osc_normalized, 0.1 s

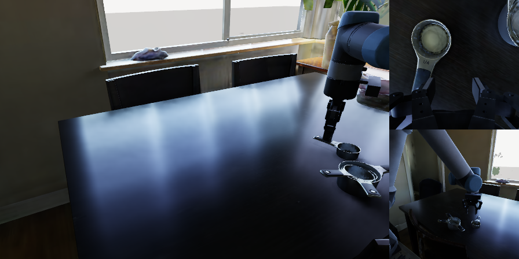R 515 -133 76, 2 1 -100, -50 87 0, 48. Camera 121 490 414, 79 -42 -45, -47 -88 -2

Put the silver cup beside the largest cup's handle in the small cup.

[0.016, -0.017, -0.006, 0.002, 0.001, -0.026, -0.12]
